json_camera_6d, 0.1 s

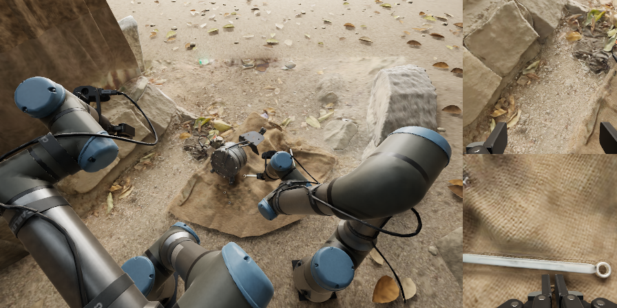R 183 126 1101, -1 31 95, 100 -4 3, 8. L -368 -54 701, -5 15 99, 100 -5 5, 88. Camera 964, 0 -62 -79
{"right": {"position": [0.183, 0.126, 1.101], "rotation": [-0.047, -0.949, 0.312, 0.999, -0.041, 0.025], "gripper": 0.008}, "left": {"position": [-0.368, -0.054, 0.701], "rotation": [-0.060, -0.988, 0.144, 0.997, -0.052, 0.054], "gripper": 0.088}}

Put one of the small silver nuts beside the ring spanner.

{"right": {"position": [0.183, 0.127, 1.101], "rotation": [-0.047, -0.949, 0.312, 0.999, -0.042, 0.025], "gripper": 0.021}, "left": {"position": [-0.368, -0.054, 0.701], "rotation": [-0.060, -0.988, 0.144, 0.997, -0.052, 0.054], "gripper": 0.088}}
